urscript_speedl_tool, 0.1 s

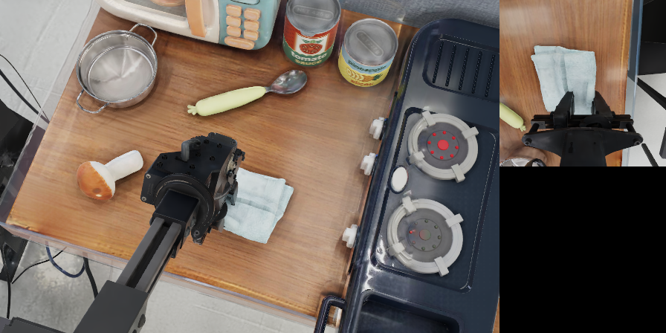R -36 715 207, -1 100 0, -38 0 -93, 27. Camera 771, 0 94 34, 100 0 0

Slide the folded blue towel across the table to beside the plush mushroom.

speedl(in_tool([-0.099, 0.016, 0.055, -0.03, -0.05, -0.38]), a=5)
rq_move(255)
